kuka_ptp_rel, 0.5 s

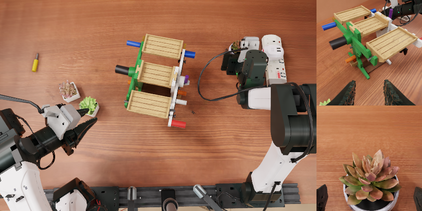R joints 0 114 43 41 2 1, 473 -266 43, 87 -6 -50, -6 -100 1, 85. L joints 32 52 46 -70 65 75, 203 196 237, 57 -71 -41, -78 -62 -2, 27. Camera 27 19 880, 30 0 -95, -3 -100 -1

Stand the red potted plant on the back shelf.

R: PTP_REL {A1 -0.17, A2 3.19, A3 2.92, A4 0.28, A5 -0.16, A6 -0.11}
R: GRIP(85.1)
L: GRIP(26.8)
